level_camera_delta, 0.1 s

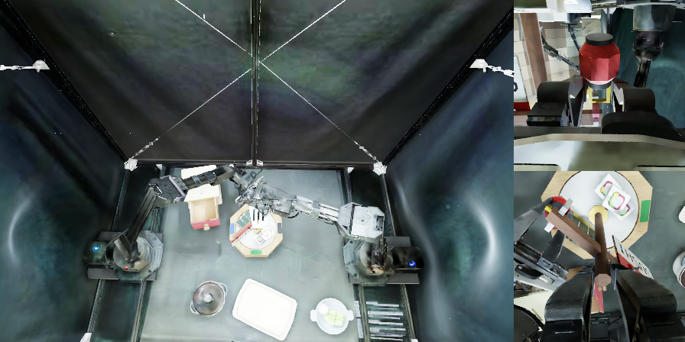R 8 1009 322, -1 100 0, -4 0 -100, 15. L 43 1093 382, 68 4 -73, 73 0 68, 23. Camera 1247, 1 90 44, 100 -1 0

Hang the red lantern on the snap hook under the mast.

R500500500500500500485 L509490485501502498489
